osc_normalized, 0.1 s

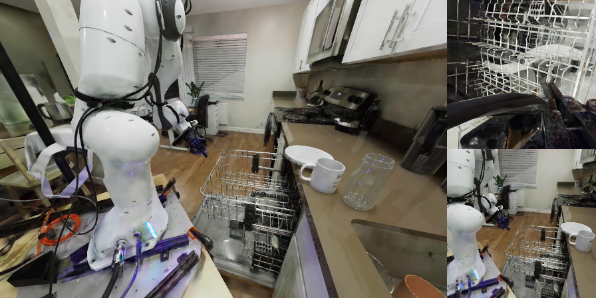R 367 230 -44, 38 -57 -73, -56 48 -67, 0. Camera 28 -415 357, 52 72 -45, 81 -59 0

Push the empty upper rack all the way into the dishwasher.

[-0.015, 0.026, -0.122, 0.027, -0.013, -0.010, 1.00]
